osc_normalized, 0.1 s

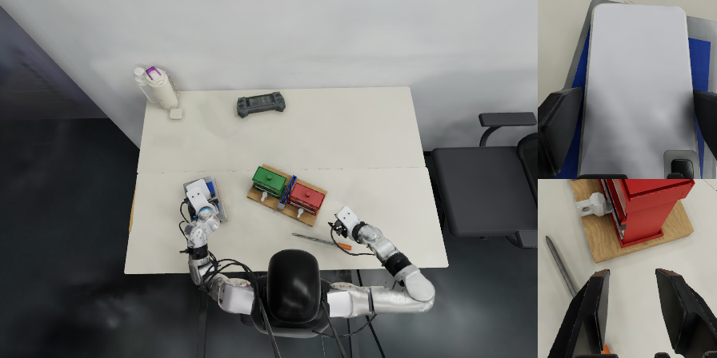R 251 -162 116, 47 50 -73, 76 -65 5, 31. L 319 310 95, 60 35 -72, 51 -86 0, 72. Camera 36 51 1104, 34 2 -94, 3 -100 -1

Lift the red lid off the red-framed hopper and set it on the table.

[0.014, 0.036, 0.015, 0.018, -0.007, -0.036, 0.21, 0.000, 0.000, 0.000, 0.000, 0.000, 0.000, 0.22]
